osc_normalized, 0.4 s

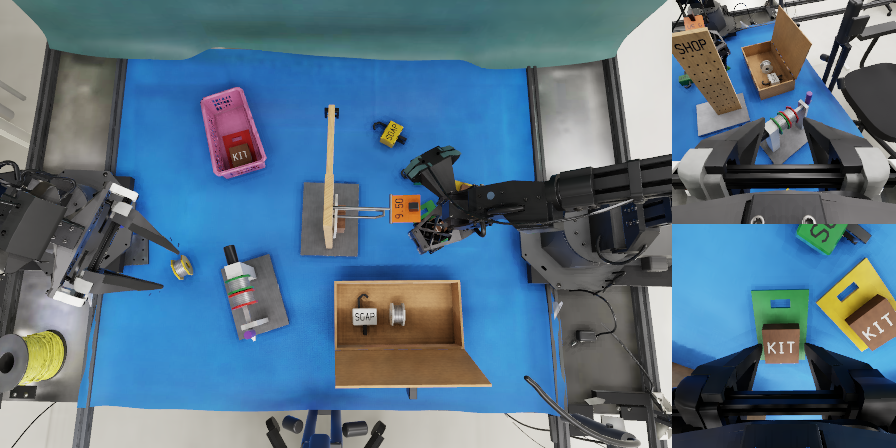R 7 -214 24, 3 2 -100, 51 -86 -1, 47. L -94 213 248, -31 -84 -44, -94 35 1, 43. Camera -132 -15 771, 19 0 -98, 2 -100 1

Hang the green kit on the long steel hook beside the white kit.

[0.000, 0.007, -0.024, 0.000, 0.000, 0.000, -0.39, 0.000, 0.000, 0.000, 0.000, 0.000, 0.000, -0.31]
